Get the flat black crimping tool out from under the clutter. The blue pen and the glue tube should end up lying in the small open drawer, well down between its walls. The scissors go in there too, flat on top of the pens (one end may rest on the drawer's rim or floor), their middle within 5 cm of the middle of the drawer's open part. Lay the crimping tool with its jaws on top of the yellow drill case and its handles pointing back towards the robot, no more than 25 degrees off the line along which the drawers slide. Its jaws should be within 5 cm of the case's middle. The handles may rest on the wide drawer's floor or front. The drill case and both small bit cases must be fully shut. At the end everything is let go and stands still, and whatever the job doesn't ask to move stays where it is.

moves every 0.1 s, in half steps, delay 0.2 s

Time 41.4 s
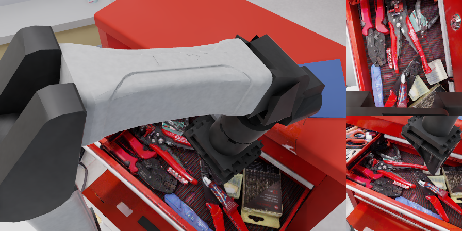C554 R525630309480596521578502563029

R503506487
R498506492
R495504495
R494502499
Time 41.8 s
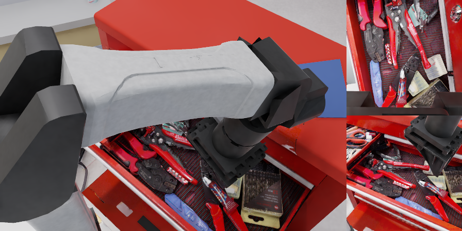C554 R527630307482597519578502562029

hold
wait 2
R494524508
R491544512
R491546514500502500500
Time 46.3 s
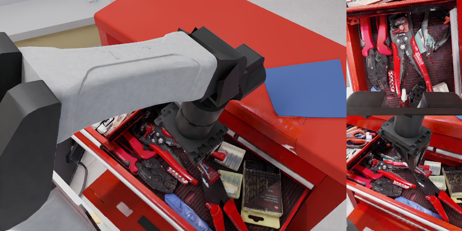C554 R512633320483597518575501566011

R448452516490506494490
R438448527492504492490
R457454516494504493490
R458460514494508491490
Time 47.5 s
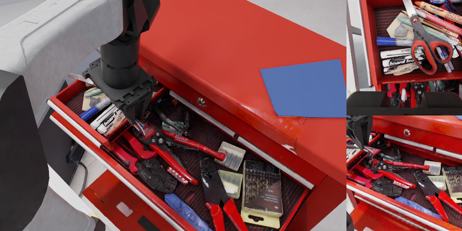C554 R484624336485598512572503569011

R460488532495508489490
R447488545497504488490
R461490536498504490490
R465490537498508490490
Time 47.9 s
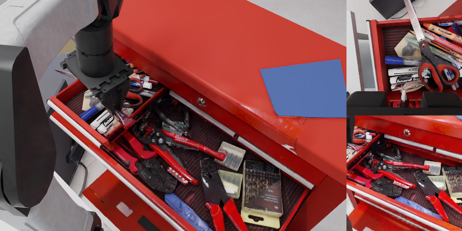C554 R473624341486599508570505571011

R462488542499508488490
R446488552499504488490
R459490536500504490490
R472508529500506490490
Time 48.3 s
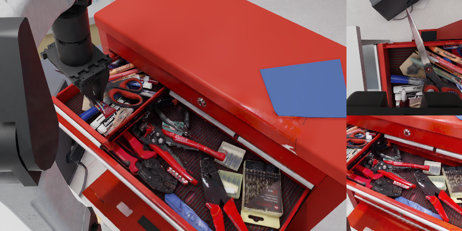C554 R465624347487599506570505571011

R483522524500508490490
R481530531500506490490
R481528533502502491490
R492526527504502493490
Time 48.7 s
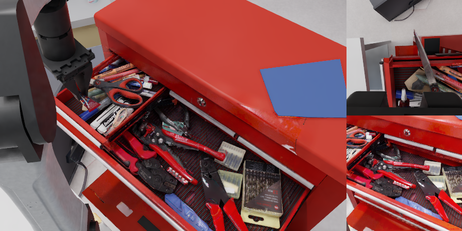C554 R457627350489599503570506571011

R503522522506504492490
R508522517506504492490
R510526508502502491490
R510522506500502492490
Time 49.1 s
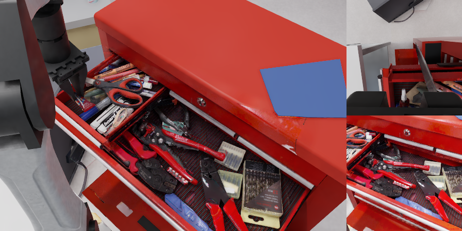C554 R455630353489599505570505571011

R510520506500502492490
R509522504500502492490
R511526502500502492490
R510526500498500492490
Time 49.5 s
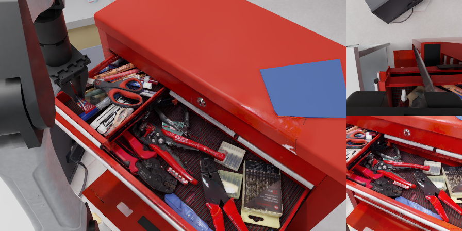C554 R455633354489599506571504571011

R509520502500500492490
R509514504500500492490
R509508504500500492490
R511508504500500492490
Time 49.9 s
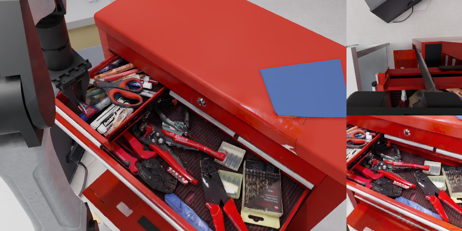C554 R455635353489599506571504571011

R511508502498502492490
R511508502498500492490
R508506500499500494490
R506502501
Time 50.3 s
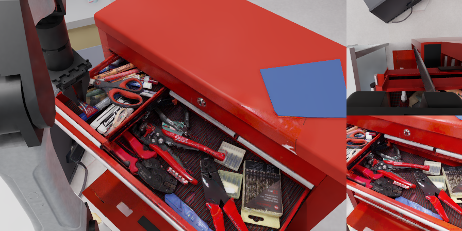C554 R456636354490599505571503570011

hold
hold
hold
hold
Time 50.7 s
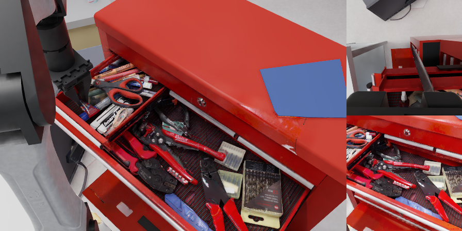C554 R456636354492600505571502570011

hold
R500500498500500500514
R500500498500500500513
R500500498500500500512
hold
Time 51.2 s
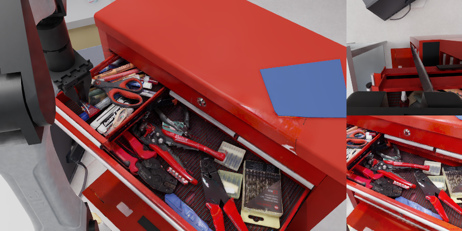C554 R456636354493600505571502570027

hold
hold
hold
hold
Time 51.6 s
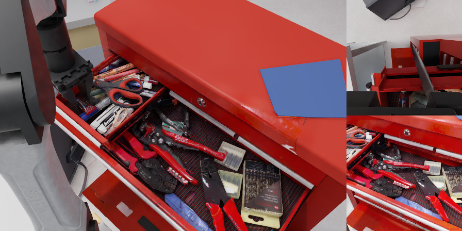C554 R456636354493600505571502570022

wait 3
R500464500502504501500
R502432500503506503500
R528410477507514504539
R556396456512520507539
R574420431512522507526
R580450420508520508500
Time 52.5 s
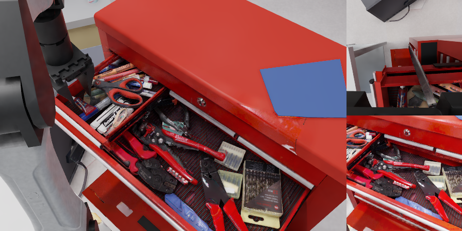C554 R457631354492599508573500569046

R571486416500514508500
R543500439496504509500
R539498446498502511500
R541494445505502513500
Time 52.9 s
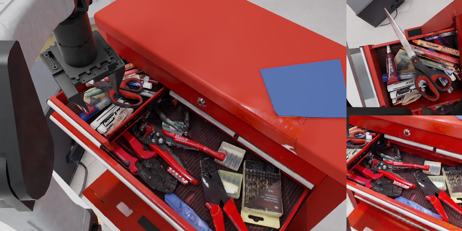C554 R471623344494598517582496557062

R553492436507506513500
R538490452507504511500
R535492455507500511500
R538500450507500513500
